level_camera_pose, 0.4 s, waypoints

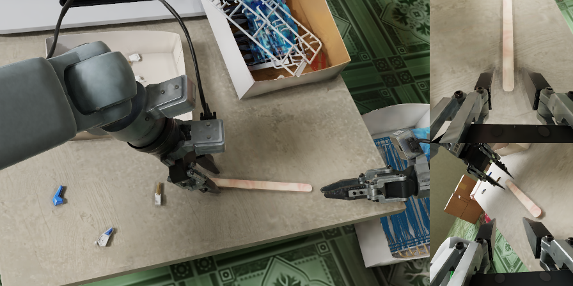R 365 812 450, -94 31 -9, 19 75 64, 36. L 191 843 466, 67 74 4, 5 0 -100, 33. Camera 855, 19 83 53, 98 -22 0
R591703363406531491519575564036 L548711367567574504505500400033

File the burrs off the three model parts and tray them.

R591703363406531491519575564035 L547712367567574504505500400000
